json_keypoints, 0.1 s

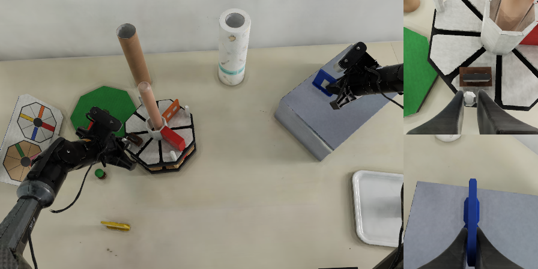R 477 -325 173, 41 36 -84, 67 -74 1, 6. L 364 220 140, 46 -31 -83, -59 -81 -2, 12. Camera 70 22 865, 39 0 -92, -5 -100 -2
{"right": {"points": [427.4, -368.9, 273.0, 468.2, -315.8, 172.6, 485.4, -334.8, 172.8]}, "left": {"points": [308.9, 257.2, 240.0, 354.7, 206.7, 140.0, 373.5, 232.6, 140.7]}}

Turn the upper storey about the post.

{"right": {"points": [427.4, -368.9, 273.0, 470.1, -317.9, 172.6, 483.5, -332.7, 172.8]}, "left": {"points": [280.6, 234.4, 239.0, 336.2, 198.3, 138.5, 344.6, 216.4, 138.7]}}
